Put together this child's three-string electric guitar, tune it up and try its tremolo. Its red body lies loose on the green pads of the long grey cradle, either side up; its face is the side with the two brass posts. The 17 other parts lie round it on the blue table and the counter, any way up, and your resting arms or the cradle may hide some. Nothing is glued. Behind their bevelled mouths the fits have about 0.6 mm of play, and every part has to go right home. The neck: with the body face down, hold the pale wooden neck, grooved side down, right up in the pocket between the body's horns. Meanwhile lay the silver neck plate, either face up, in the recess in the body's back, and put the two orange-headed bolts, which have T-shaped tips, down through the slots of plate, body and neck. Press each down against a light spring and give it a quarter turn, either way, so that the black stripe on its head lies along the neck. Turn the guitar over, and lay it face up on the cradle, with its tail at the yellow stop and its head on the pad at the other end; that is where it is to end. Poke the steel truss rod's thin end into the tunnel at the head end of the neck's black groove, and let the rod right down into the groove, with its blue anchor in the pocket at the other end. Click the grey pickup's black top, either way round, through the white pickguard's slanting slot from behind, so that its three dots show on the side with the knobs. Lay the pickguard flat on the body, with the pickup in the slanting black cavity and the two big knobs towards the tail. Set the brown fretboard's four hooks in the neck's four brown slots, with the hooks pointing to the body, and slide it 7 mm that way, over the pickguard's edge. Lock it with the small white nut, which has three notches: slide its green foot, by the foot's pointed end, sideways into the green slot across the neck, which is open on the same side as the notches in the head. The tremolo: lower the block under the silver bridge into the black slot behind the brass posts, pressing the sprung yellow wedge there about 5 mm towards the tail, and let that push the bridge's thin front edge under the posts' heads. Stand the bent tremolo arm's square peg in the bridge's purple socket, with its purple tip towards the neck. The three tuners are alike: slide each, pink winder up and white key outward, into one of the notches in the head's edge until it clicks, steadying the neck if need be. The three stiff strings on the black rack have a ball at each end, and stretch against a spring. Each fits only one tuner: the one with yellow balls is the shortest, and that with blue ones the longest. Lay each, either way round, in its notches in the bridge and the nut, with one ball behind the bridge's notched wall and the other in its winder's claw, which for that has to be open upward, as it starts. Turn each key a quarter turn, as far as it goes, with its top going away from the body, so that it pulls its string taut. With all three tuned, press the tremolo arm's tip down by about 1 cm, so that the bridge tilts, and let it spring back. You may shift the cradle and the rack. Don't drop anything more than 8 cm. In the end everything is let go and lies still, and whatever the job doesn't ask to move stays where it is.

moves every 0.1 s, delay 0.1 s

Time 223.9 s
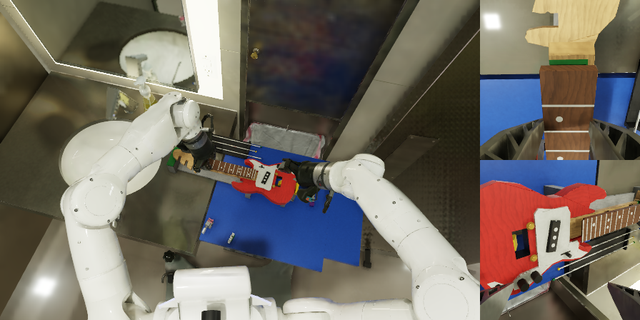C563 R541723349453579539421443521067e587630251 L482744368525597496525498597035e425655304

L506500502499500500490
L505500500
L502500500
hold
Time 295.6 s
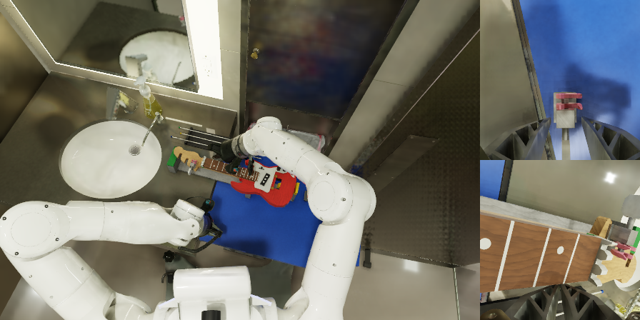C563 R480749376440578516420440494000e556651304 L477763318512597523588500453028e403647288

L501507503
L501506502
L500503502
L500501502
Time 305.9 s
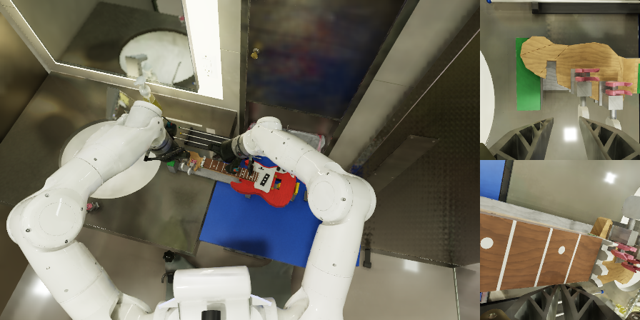C563 R480749376440579516420440494000e556651304 L450741368513598512595490472025e414642290

L467493492489496499500e570482505
L459488492489496498500e552496509
L454486492489497497500e529509513
L456491490489497497500e509517515
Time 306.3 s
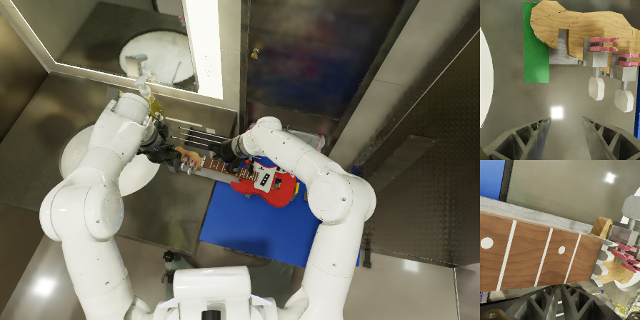C563 R480749376440579516420440494000e556651304 L442740364518598497595481475028e431637293

L457495491494500496500
L461498495499502494500
L463499495501503493500
L477500498501502496500e490506502
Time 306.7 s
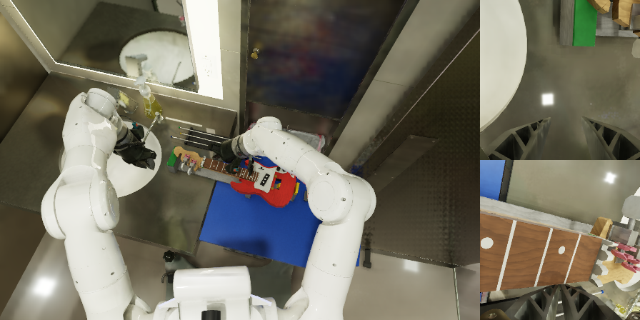C563 R480749376440579516420440494000e556651304 L426738360526596490593472476028e427641295

L477500499504503496500e488502498
L470500499507505494500
L462500497508505493500
L465499499510506493500
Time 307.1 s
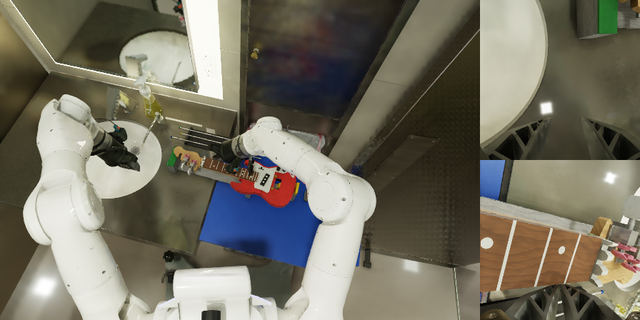C563 R480749376440579516420440494000e556651304 L414738359533594495589467468028e418643294

L464499501513506493500
L474499501510504495500e469504484
L474500500510505496500e468506482
L472499502514507494500
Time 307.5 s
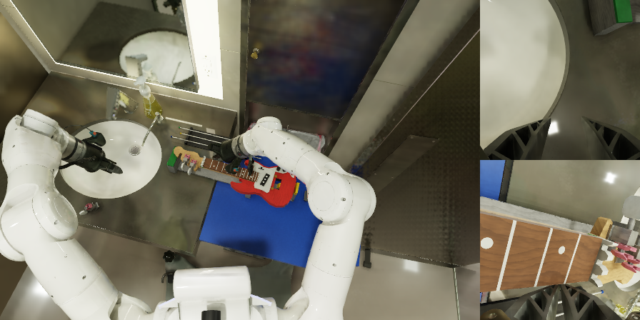C563 R480749376440579516420440494000e556651304 L401739358541591506583465456028e406645288

L477500501510504496500
L478501498510504496500
L471502497514507495500
L475504496510504497500
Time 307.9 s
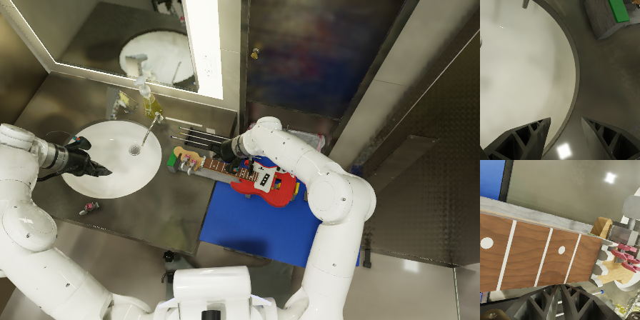C563 R480749376440579516420440494000e556651304 L391739358549586518576469443028e395648281

L478504495510504498500e478513483
L473506492514507497500e473519478
L477505493510504497500
L481507490509504498500
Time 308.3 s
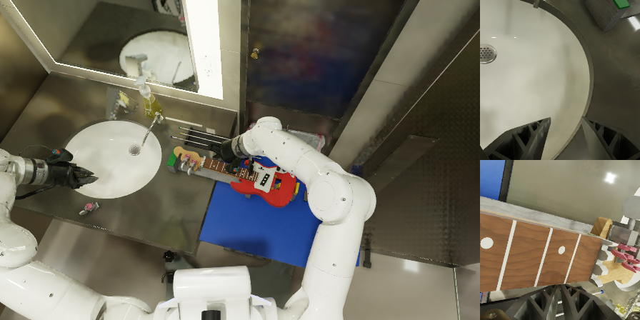C563 R480749376440579516420440494000e556651304 L381741354554580527570475433028e385655274

L479511485512507498500
L478513482510505499500
L483514480509505500500
L485515476509506500500
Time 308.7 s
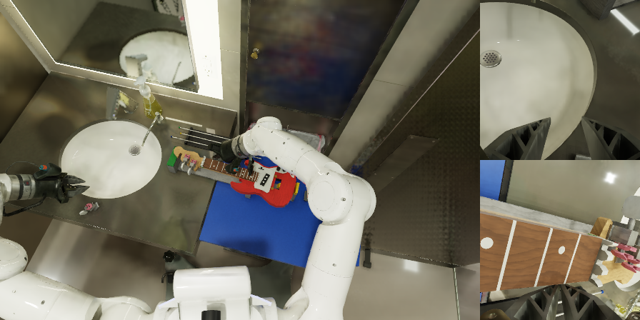C563 R480749376440579516420440494000e556651304 L373745348558574534564485425028e379661268

L487519473507505500500
L492512483505503500500e490512482
L494509486504503500500e492512485
L494507488505503500500
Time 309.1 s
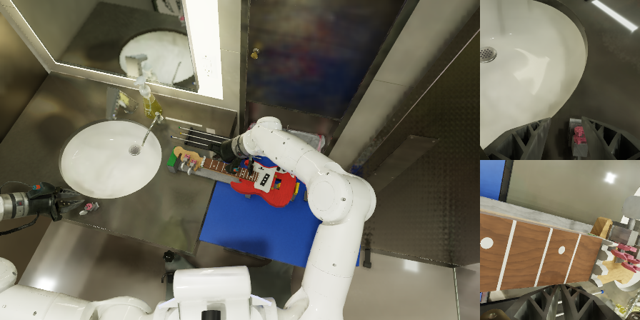C563 R480749376440579516420440494000e556651304 L369752339560571537559492420028e375665260

L494508488504503500500
L495508489503502500500
L495507491503502501500
L496505493
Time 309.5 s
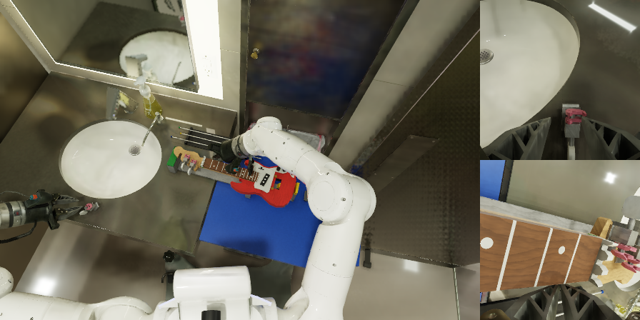C563 R480749376440579516420440494000e556651304 L367755334561569538556497417028e373669256

L497504494502501500500
L497504494
L497505494501501500500
L496504495502501501500
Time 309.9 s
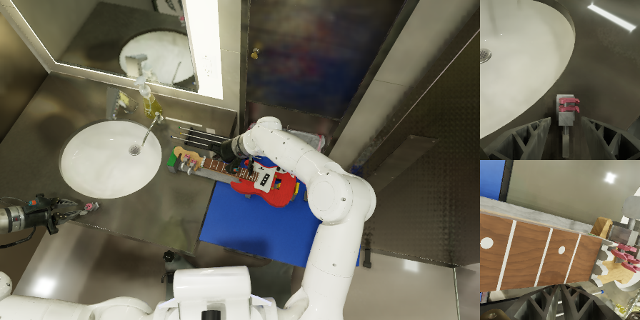C563 R480749376440579516420440494000e556651304 L366756332562568539554499416028e372670255

L497503496
L499501498
hold
hold
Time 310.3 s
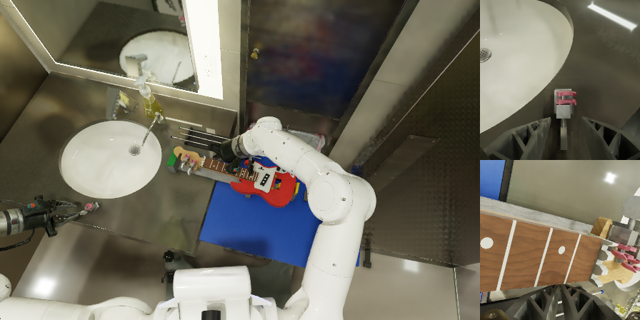C563 R480749376440579516420440494000e556651304 L365757331562568540554500416028e372670254

hold
L504507504
L507513507499500500500
L508513506
L506510505
